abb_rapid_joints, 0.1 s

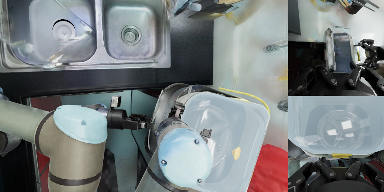R joints 110 -83 85 -96 -106 -98, 500 -53 326, 13 -24 -96, -88 -48 0, 88. L joints 38 -36 123 -288 -86 92, 475 -54 225, 63 -69 36, -25 26 93, 87. Camera 458 180 865, 8 -20 -98, 71 -67 20
T_ROB_R: MoveAbsJ [110.5,-82.7,85.4,-95.7,-105.9,-98.0], vmax, fine, tool0;
T_ROB_R: g_MoveTo 87.6;
T_ROB_L: MoveAbsJ [38.3,-36.0,123.0,-288.1,-86.1,92.3], vmax, fine, tool0;
T_ROB_L: g_MoveTo 87.3;

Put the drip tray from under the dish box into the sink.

T_ROB_R: MoveAbsJ [110.5,-82.8,85.5,-95.7,-105.9,-97.9], vmax, fine, tool0;
T_ROB_L: MoveAbsJ [39.9,-42.0,128.8,-275.4,-89.6,91.1], vmax, fine, tool0;
T_ROB_L: g_MoveTo 53.6;
